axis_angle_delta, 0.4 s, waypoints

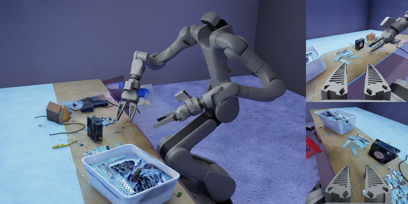R 533 19 94, 42 50 -76, 80 -59 7, 64. L 415 243 150, 74 -46 -49, -55 -84 -4, 80. Camera 969 1685 823, -32 -88 -34, -94 34 0

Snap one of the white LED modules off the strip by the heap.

right position: 6.4 8.2 -3.9; rotation: -0.27 0.32 0.91 17.7; gripper: 4.9
left position: 2.6 -0.7 -1.1; rotation: 0.44 0.00 -0.90 16.0; gripper: 6.8
